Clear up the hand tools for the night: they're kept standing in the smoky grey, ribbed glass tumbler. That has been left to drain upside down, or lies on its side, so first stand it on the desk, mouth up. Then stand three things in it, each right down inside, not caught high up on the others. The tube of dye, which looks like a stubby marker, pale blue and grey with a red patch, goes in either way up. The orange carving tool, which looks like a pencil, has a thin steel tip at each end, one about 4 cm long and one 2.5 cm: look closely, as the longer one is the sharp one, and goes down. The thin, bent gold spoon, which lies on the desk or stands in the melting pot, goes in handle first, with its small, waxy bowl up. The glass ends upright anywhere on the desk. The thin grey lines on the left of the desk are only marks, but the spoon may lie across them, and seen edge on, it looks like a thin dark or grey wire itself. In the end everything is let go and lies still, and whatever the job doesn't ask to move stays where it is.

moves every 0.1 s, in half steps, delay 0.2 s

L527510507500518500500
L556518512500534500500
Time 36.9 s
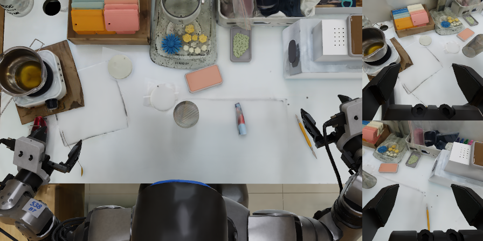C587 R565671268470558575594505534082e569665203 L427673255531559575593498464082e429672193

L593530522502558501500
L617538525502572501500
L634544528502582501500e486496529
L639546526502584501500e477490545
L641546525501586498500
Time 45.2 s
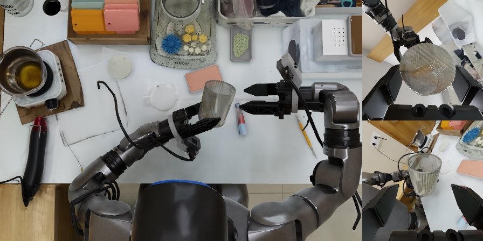C587 R525676271404527506526581552082e568659229 L514684265593482532494579561065e438681223

hold
R485504500
R471508503
R453510504503500499500
R444512505
R438512504505500498500
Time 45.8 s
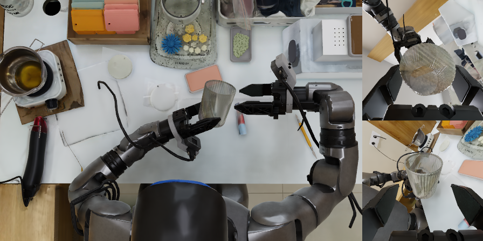C587 R521677271404527506526581553082e566661230 L514684265593481532495579561065e438681223

R439512505
R455510505
R466508503503500499500e490508504
R482504501503500499460e500498500
R490500498502498501460
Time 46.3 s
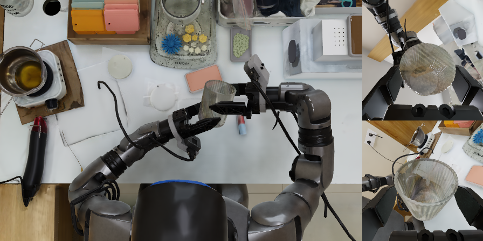C587 R509680272404528507527579554082e560667232 L514684265593481532495579561065e438681223

R496500498501498503460
R496498498501498503460
R496498498499498502460
R496498498499498502460
R496498498
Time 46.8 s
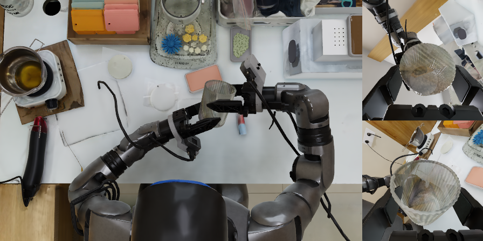C587 R508680272404529507528579555067e560667232 L514684265593481532495579561065e438681223

hold
hold
hold
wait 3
L500500500500500500518
R500500500500500500490 L500500500500500500518
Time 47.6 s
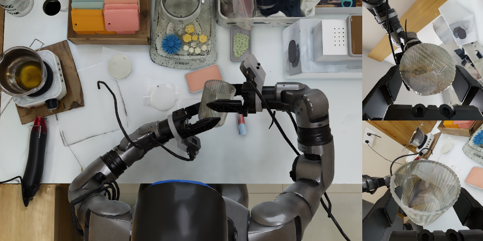C587 R508680273404529507527579555067e560667232 L514684265593481533495579561065e438681223

L494502500500500500515
R506500507503504497490 L486506498
R506500507 L454514490
R504498506 L430520481496498500500e450470475
R493510495518500494490 L394516479482492492500e438456461
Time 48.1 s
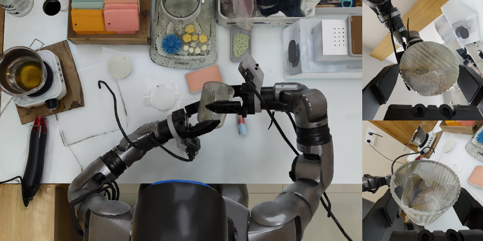C587 R507680272404528505526580555067e560667232 L513683265593479532497579561081e436680222

R482522486534500491490e508514466 L375512482470488483500
R469536476556498486490e505526446 L361506489453480472500
R457542469568494483490 L357498505446476464500
R449546466579494481490 L353500510436474460500
R447546467584494481490 L349502513435472460500
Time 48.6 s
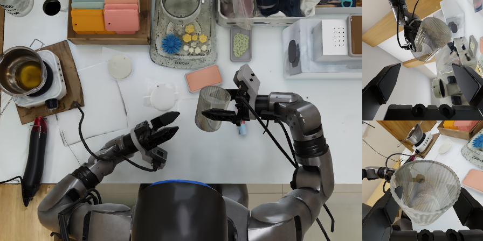C587 R505686269406532512531565569067e561670225 L488686260587477543502590543081e425670213

R449546468579494481490 L348504512432472461500
R451546471575494482490 L346504511430472460500
R462544477557494487490 L351504509434472461500
R469544481542494492490 L357506505437474465500
R483540489521496496490 L386510502448480474500
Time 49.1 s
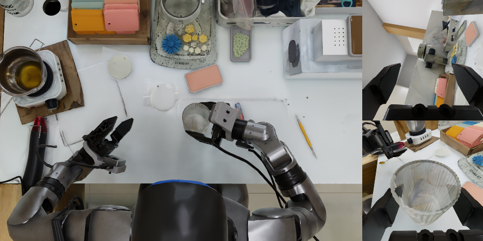C587 R496698262410535528535515593067e558676211 L456685263570481569527596499081e418657210

R489536489510498498490 L413510500459484483500e499494497
R492526492 L449508498477490493500e499500491
R490522492 L468504498488494502500
R492516492 L485504500496498505500
R492512492 L486508496495500507500
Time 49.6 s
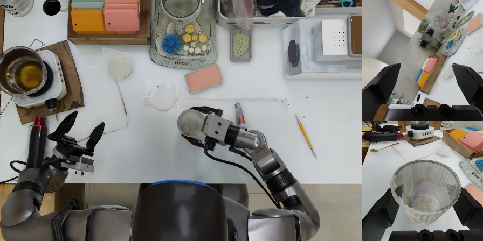C587 R494705261411534531533501594067e556678208 L439685264558490581546585476081e417654210

R492506492 L488506497497500507500
R490502492 L489508495497500507500
R490500492 L493506497498500506500
R490500492 L494504500
R490500492 L496502498
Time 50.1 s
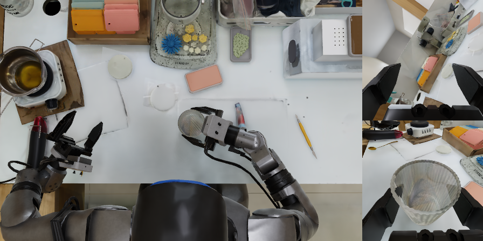C587 R494707261411534531533501594067e555678208 L438685264558491581546585476081e417654210

R492500492
R495500496
R497498497
hold
hold
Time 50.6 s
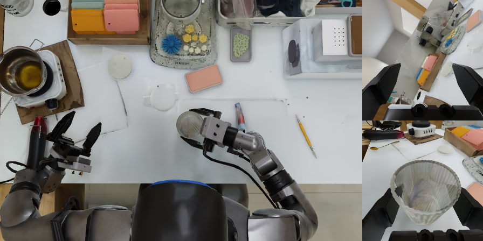C587 R493707260411534530533501595067e555678207 L437686264558493581545586475081e416654210

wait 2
R500504500
R500508500
R500512500
R502516501
R502516501
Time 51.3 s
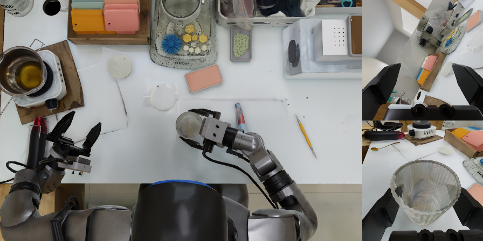C587 R492707260411533530532501595067e555678207 L437686263558493581545586475081e416654210

R502518501
R504518500
R505518498495500496490
R500500500500500500490
hold
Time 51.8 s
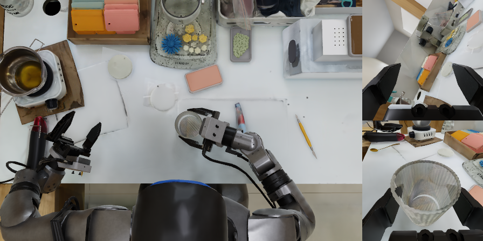C587 R492707261410530531532500595067e554679208 L437686263558493581545586475081e416654210

hold
hold
R502502501498500499516
R502502501498500499516
R502502501500500500513
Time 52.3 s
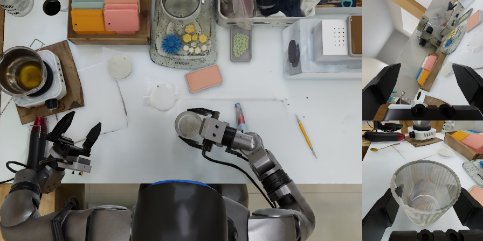C587 R492707261410530531532499595068e554679208 L437686263558493581545586475081e416654210

R502502501
hold
R502504501
hold
R503500499
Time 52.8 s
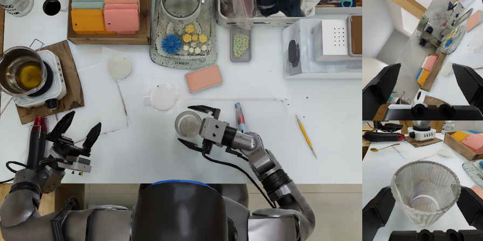C587 R492707261410530531532499595081e554679208 L437686263558493581545586475081e416654210

hold
R518488494
R531478489
R551462482498502499500
R563452479
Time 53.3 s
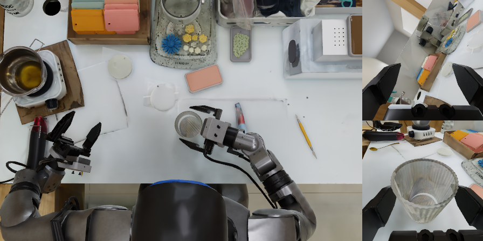C587 R494707260410531531532499595081e555678206 L437686263558493581545586475081e416654210

R570460484492516494490
R567472489487526490490
R564494497477544482483
R565510501470554472488
R564522503466562468493
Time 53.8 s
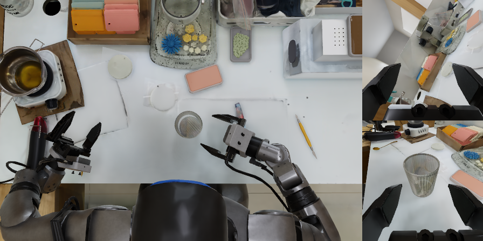C587 R508701256416538538543504590070e563670198 L437686263558493581545586475081e416654210

R567528500462562467500
R567532496462564467500
R568534492460564466500
R566534488462560467500
R565534486461556469500
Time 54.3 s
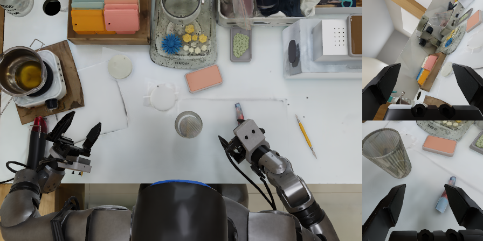C587 R522706257451566557581509558061e562669193 L437686263558493581545586475081e416654210

R553530481468542473500
R541524480473530478500
R527516481482516486500
R512510488490506494500
R508508490495500496500
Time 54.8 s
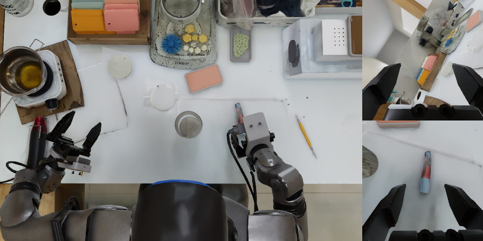C587 R532710256485583553597502525061e551679199 L437686263558493581545586475081e416654210

R502506494
R500506494
R500506496
R502504496
hold
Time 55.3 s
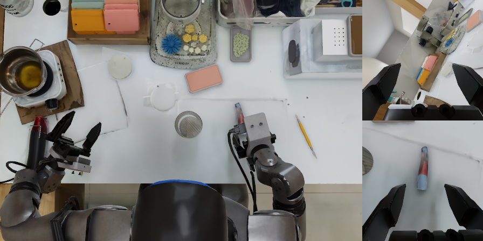C587 R533711255487585551597500524061e550679199 L437686263558493581545586475081e416654210

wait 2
R498504499512502503500
R497508501524504506500
R495508507539504510500
R488504519551504513500
R491506522554504512500
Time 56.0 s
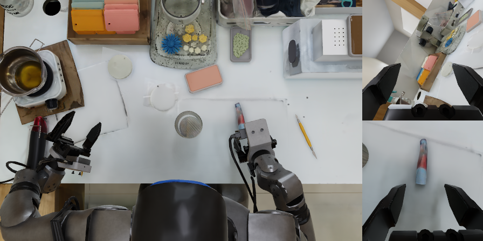C587 R534714253487582556597500522061e554675192 L437686263558493581545586475081e416654210

R491512522550504510500
R491518520536502507491
R493524517524500504491
R495524511513498501494
R497520507
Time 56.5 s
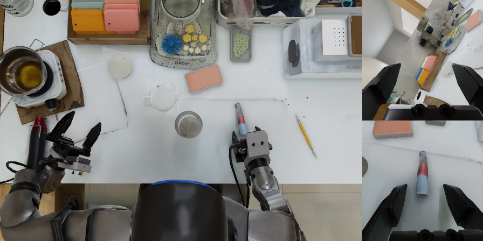C587 R533718257485560579598501518055e552670182 L437686263558493581545586475081e416654210

R497510503502500501460
R497504501500500500460
R498500499500500500463
R498500499500500500480
R498500499500500500480
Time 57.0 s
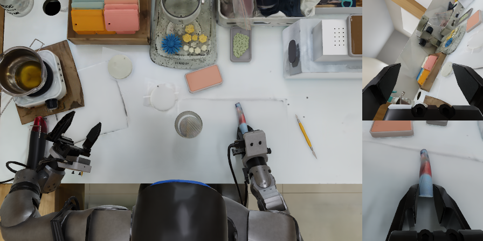C587 R532721258484556581598500519021e551672183 L437686263558493581545586475081e416654210

R499500497500502500480
R493472501504496500490
R488444504509492499490
R472410514527476498490
R459394524542466498490
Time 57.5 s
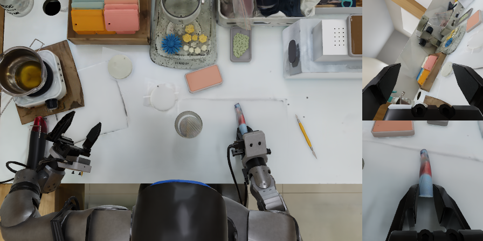C587 R532720258484557581598500519021e551672183 L437686263558493581545586475081e416654210

R446390530557454498490
R437392532564448497490
R431396530567444496490
R433402526565444495490
R435408514564444492490
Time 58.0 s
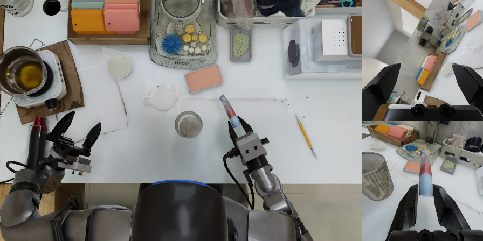C587 R523700263463532587590489543021e556668183 L437686263558493581545586475081e416654210

R440418503563444490490
R443432485562444482490
R448440474561444480490
R450448464560446475490
R452450460560446475490
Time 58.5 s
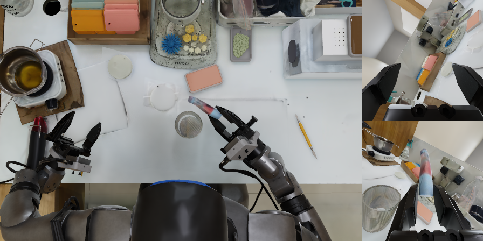C587 R508680266425495566560452565021e560672196 L437686263558493581545586475081e416654210

R454454459561448474490
R456456460561448474490
R463466463560450471490
R469476465560452466490
R480492470561458463490
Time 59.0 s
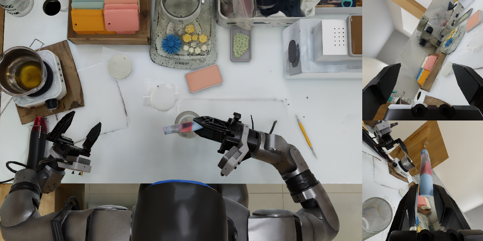C587 R496670258404491525521416550021e563671209 L437686263558493581545586475081e416654210

R487502473562462461490
R492510477563464459490
R495510481564464457490
R496508479564464457490
R496508479563464459490
